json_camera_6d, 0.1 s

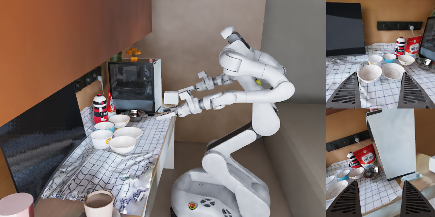R 143 -125 2158, -90 27 35, 36 -4 93, 119. L -9 33 1698, -89 24 39, 31 -32 90, 119. Base. Camera 850, 0 -94 -34
{"right": {"position": [0.143, -0.125, 2.158], "rotation": [-0.264, -0.963, 0.060, 0.357, -0.040, 0.933], "gripper": 0.119}, "left": {"position": [-0.009, 0.033, 1.698], "rotation": [-0.338, -0.916, -0.216, 0.306, -0.324, 0.895], "gripper": 0.119}, "base": [0.000, 0.000, 0.000]}

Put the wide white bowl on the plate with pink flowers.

{"right": {"position": [0.143, -0.125, 2.158], "rotation": [-0.264, -0.963, 0.060, 0.357, -0.040, 0.933], "gripper": 0.119}, "left": {"position": [-0.009, 0.033, 1.698], "rotation": [-0.338, -0.916, -0.216, 0.306, -0.324, 0.895], "gripper": 0.119}, "base": [0.010, -0.001, -0.017]}
